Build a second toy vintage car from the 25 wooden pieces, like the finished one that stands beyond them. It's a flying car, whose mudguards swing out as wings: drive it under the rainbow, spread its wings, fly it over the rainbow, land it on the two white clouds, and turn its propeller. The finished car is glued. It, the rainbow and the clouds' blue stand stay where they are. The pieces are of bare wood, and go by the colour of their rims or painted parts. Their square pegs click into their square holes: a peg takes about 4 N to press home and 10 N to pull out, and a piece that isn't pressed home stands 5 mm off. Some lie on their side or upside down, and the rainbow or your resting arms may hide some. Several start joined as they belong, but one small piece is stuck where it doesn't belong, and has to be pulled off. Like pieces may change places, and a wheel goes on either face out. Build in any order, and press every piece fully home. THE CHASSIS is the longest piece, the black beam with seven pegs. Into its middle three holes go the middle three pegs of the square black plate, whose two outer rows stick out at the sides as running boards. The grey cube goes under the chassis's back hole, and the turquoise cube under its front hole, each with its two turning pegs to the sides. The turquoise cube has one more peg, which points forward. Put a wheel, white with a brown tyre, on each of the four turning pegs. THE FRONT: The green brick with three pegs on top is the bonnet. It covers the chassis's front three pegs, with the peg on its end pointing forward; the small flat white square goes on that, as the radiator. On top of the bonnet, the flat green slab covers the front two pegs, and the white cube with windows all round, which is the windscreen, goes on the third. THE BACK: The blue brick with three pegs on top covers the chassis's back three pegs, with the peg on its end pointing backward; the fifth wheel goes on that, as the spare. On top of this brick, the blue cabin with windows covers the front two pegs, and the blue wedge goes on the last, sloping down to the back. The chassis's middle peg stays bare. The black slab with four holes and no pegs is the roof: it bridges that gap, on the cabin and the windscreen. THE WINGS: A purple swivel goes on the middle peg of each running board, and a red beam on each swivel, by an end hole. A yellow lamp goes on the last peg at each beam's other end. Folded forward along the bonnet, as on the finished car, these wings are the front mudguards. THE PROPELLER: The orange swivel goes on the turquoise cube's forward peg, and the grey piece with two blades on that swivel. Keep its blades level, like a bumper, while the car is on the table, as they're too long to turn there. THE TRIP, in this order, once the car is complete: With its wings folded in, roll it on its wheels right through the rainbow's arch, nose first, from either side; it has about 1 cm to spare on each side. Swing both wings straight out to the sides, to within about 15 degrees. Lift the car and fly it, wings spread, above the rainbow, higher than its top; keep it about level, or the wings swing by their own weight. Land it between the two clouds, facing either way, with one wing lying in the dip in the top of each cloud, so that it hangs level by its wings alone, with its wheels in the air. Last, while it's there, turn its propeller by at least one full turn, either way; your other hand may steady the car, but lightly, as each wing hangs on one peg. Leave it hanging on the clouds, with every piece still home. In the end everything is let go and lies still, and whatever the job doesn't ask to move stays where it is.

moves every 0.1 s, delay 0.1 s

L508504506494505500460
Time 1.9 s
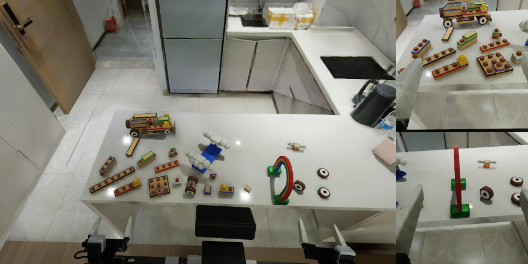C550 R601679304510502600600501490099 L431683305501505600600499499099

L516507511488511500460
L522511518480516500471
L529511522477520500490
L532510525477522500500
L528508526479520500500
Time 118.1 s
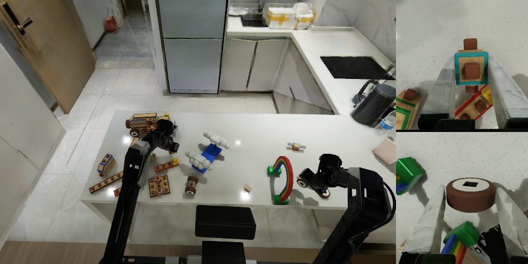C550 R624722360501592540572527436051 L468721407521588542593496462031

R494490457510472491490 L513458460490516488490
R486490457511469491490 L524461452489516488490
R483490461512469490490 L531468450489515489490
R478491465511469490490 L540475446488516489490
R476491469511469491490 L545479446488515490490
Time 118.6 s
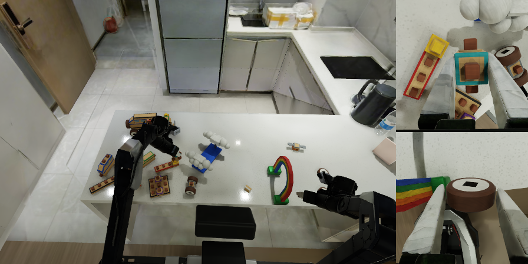C550 R617717342490584554598518491051 L478704385547587515576469443031

R473490476511469491490 L547484447489513492490
R471491480511470491490 L549486447489512492490
R467491484510471491490 L549488448490511493490
R464492487509472492490 L548490451491510494490
R461491492510471492490 L543493458493509494490
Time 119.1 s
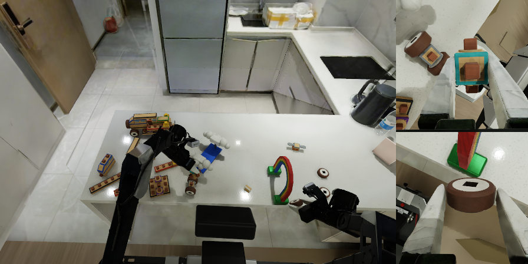C550 R602712333473576559589496546051 L500697358559580487558448437031

R460492494509471492490 L537495466494507495490
R452491499510468491490 L528497475496505497490
R446490502511466490490 L521498482498504497490
R439489508513464489490 L511498491
R435488513513463490490 L504498497
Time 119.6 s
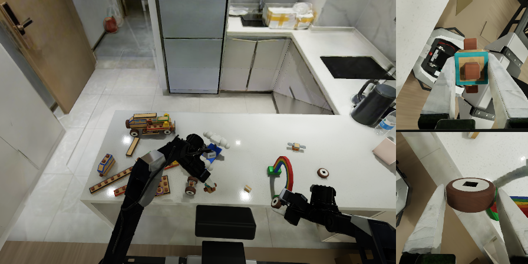C550 R579708332455573551549472583051 L515696344561575474548439437031

R430489518512463490490 L501498501
R428489522511464490490 L500498501
R427490524511465490490 L500498501
R428490527510468491490 L500498501
R437492525508475493490 L500498502
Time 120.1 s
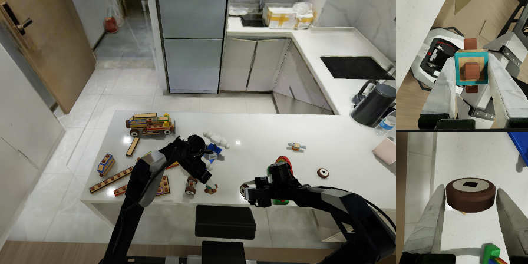C550 R546703343443575534485450585051 L515696343561575474548439437031

R446493524506481495490 L501498501
R461494509503489497490
R470495497502496499490
R484497492 L500498501
R494498496
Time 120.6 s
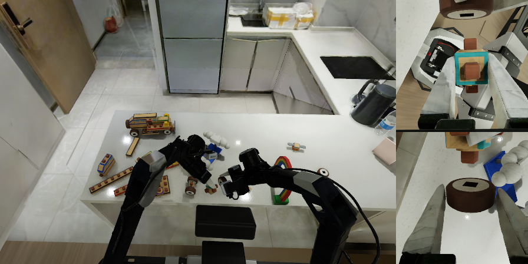C550 R527701349442577526463447576051 L515696343561574474547439437031

hold
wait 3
R497498498
R495497494500501500490
R494497493
R494498495
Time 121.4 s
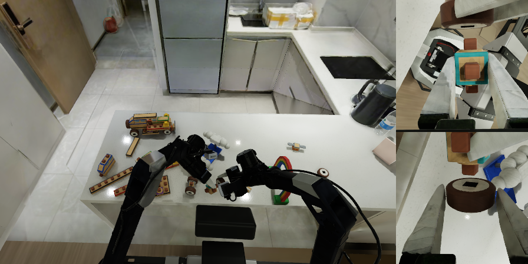C550 R525700348442577526463447576051 L515696343562574474547438437031

R497500498
R499501498
R499501498
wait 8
R499500499
R498501498
R497500498
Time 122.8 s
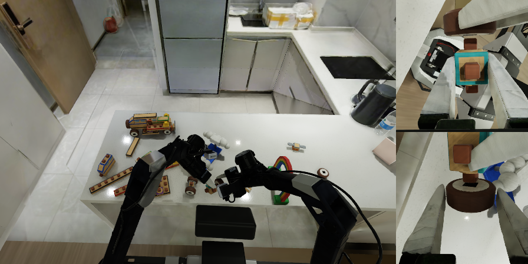C550 R523699346442577526463446576051 L515696343562574474547438437031

R498500499
R498500499
hold
R498499499
R498499499
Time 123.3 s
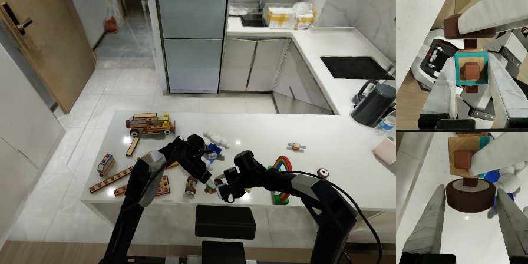C550 R522699346442577526463446576051 L515696343562574474547438437031

R497498499
R498499499
R500500500
R503501501
R503501502
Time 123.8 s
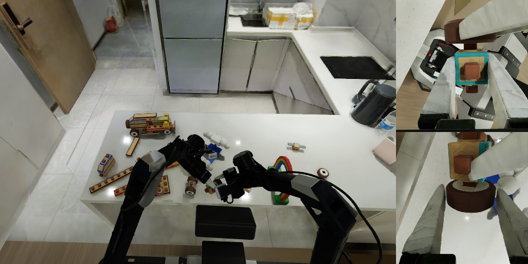C550 R522699345442577526463446576051 L515695343562574474547438437031

R502501501
R502501501
R501501501
R501501501
R502501501
hold
hold
hold
R501501501
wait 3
R495498497498498500490 L502500502
R490496493496497500490 L504499504502500499490
R486495489496496501490 L506497508504500497490
R481493485497494503490 L509496511506500495490
R479492484497493504490 L510496512507500495490
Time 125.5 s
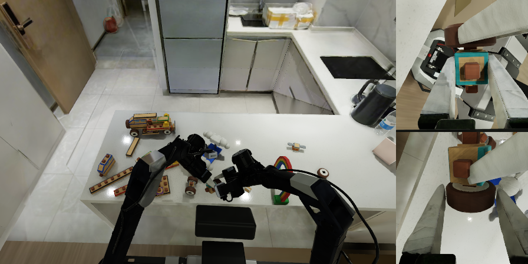C550 R521699345442578523462449577051 L516695344562574474547439437031

R478492482497492505490 L512495513507500495490
R478491482498492506490 L511494514507500495490
R479491482498493506490 L511494513507500494490
R486495487499495503490 L507496508504500496490
R493498492499497501490 L503498503502500499490
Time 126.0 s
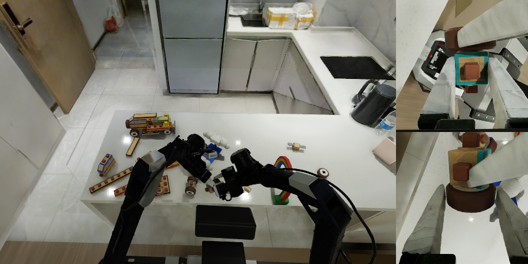C550 R520699345443579522462450578051 L516695344562574475547439436031

R498500495499499500490 L500498500500500500490
R502501499500500499490 L497500497498500501490
R502501499 L498500498
hold
hold
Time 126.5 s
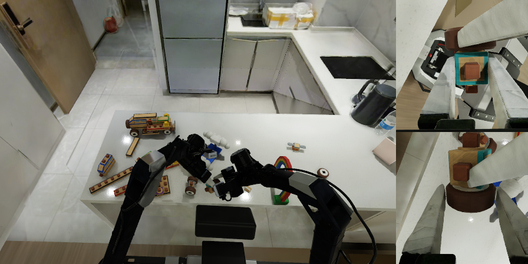C550 R520699345443579522461450578051 L516695344562574475547439437031

hold
hold
hold
hold
hold
hold
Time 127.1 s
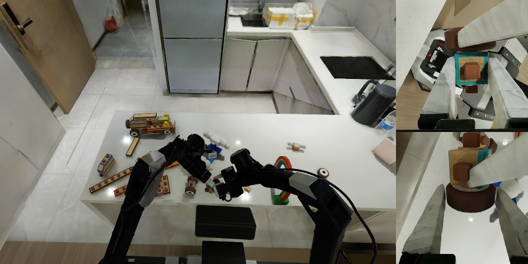C550 R520699345443579522461450578051 L515695343562574474547438437031

R500501499500500500525
R500501499500500500525
R500500500500500500520
R498498501
R498498501
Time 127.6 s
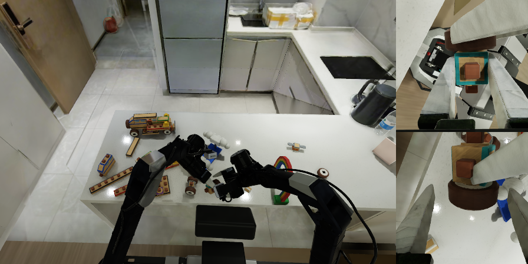C550 R521699345444580522461451578074 L515695343562574474548438437031

R498498501
R497498501
R505486499
R514474496
R532464493500508504500
R546462490498515506500
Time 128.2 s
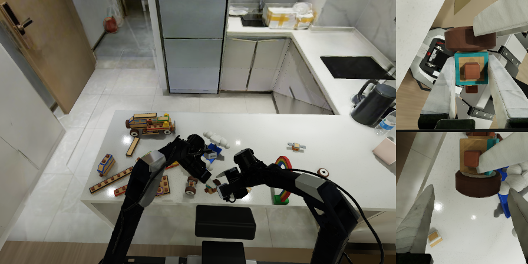C550 R524697343445581521460453578075 L515695343562574474548438437031

R561474487496523507500
R568486489494529507500
R573496491493530507500
R573498493494530507500
R574503497494532507500
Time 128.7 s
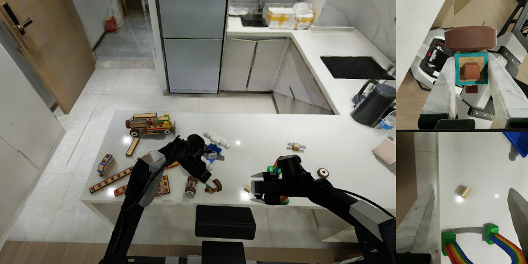C550 R553686337448578536499457590075 L515695343562574474548438437031

R573506499493532507500
R573512503493532507500
R573516506493533507500
R572520509493533507500
R571524513493532507500
